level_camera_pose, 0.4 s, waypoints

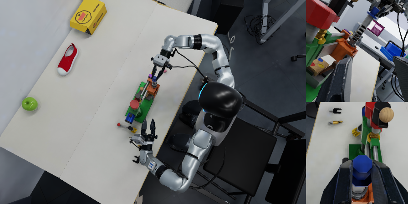R 11 908 340, -39 48 -78, -90 -1 44, 16. L -18 956 143, 7 -13 99, 79 -59 -14, 39. Camera 1159, 0 97 24, 100 0 0
R503727335461548422410499544016 L495739286507487599579441486039

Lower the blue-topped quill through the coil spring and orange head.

R503730335461549422410498544000 L495739286507487599580441486040
